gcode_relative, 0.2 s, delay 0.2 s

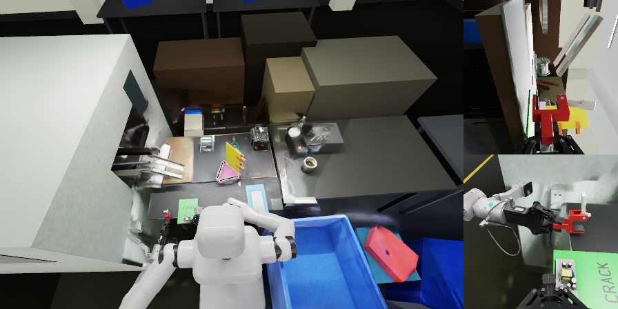R 224 210 75, -8 90 -43, 100 9 0, 0. L 239 367 35, 97 -26 0, -1 0 100, 16. Camera -110 -30 1330, 53 -2 -85, -6 -100 -2

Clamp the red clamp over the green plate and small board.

T2 G91 G1 X-32.8 Y-15.0 Z-3.9 A0.1 B0.2 C-0.2 S0.0
